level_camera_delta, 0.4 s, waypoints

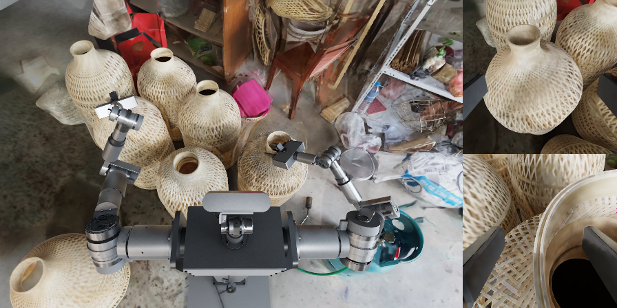R 226 1098 643, -63 57 53, 65 1 76, 55. L -476 862 737, -33 64 70, 90 -1 43, 80. Camera 1736, 2 87 49, 100 -2 0

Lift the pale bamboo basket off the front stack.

R495507503500500500493 L500500500
